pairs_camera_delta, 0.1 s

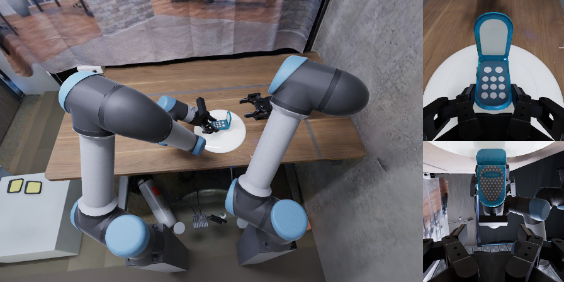R 146 -148 1031, -98 15 -10, 18 84 -51, 72. L 15 -77 1101, 71 24 67, 20 84 -51, 49. Camera 957, -2 -52 -86

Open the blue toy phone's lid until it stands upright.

R: position x=+5 y=-2 z=-2 rotation rx=+0.2 ry=+0.2 rz=-0.4 grip=-1 | L: position x=+1 y=+7 z=+10 rotation rx=-0.4 ry=-0.4 rz=+0.7 grip=-40
